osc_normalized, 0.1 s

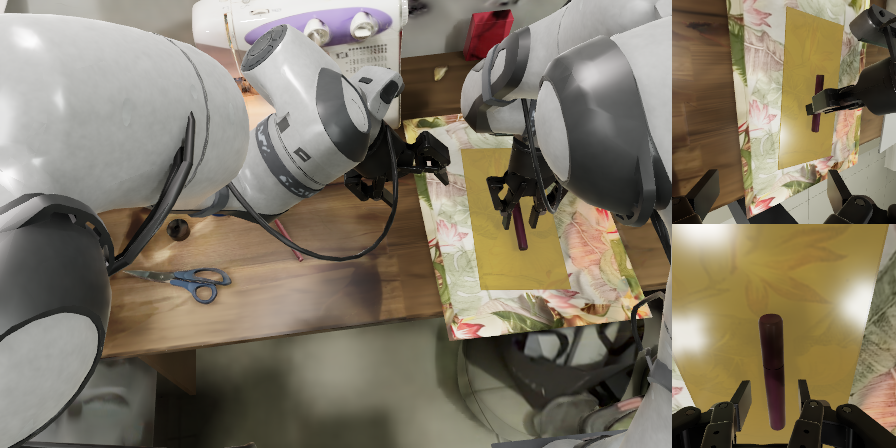R 434 -338 24, -38 3 -93, -8 -100 0, 43. L 427 -141 170, -7 -57 -82, -1 -82 57, 88. Camera 2 5 873, 48 -2 -88, -9 -99 -3

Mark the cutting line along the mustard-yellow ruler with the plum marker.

[0.002, -0.008, 0.071, 0.000, 0.000, 0.000, -0.58, 0.000, 0.000, 0.000, 0.000, 0.000, 0.000, -1.00]
